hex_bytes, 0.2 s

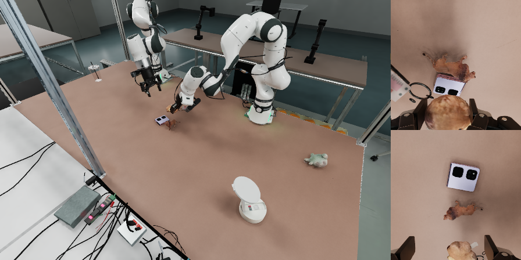R -260 642 1077, 25 95 -19, 62 -1 78, 89. L -133 716 1006, -42 86 29, -56 1 -83, 57. Camera 892, 0 66 75, 100 0 0

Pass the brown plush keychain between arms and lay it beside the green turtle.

8037FD7818008008000008E47CB78C842806869D11
